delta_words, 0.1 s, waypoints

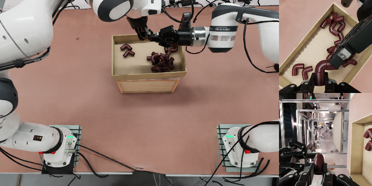R 45 646 483, -100 0 0, 0 100 0, 22. L -4 635 483, 11 99 9, 68 0 -73, 22. Camera 1047, -2 95 32, 100 2 0

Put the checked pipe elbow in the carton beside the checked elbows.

R left 2 up 4 near 2 ccw 1 close 22 L left 4 tipaway 1 close 22
